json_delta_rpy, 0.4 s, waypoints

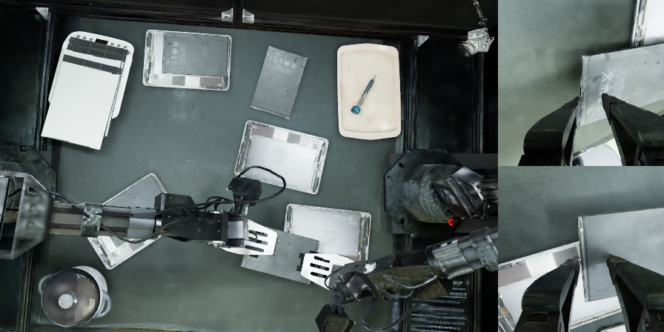R -157 -194 55, -11 27 -96, 30 93 23, 25. L -114 -58 58, -23 -31 -92, -17 -92 36, 21. Camera 6 -12 840, 7 -6 -100, 0 -100 6

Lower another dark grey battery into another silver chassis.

{"right": {"position": {"x": 24.2, "y": -46.4, "z": 2.8}, "rotation": {"roll": 1.8, "pitch": 0.4, "yaw": 3.9}, "grip": 0.36}, "left": {"position": {"x": 11.6, "y": -65.9, "z": 19.2}, "rotation": {"roll": -3.0, "pitch": 0.8, "yaw": 0.8}, "grip": 0.28}}
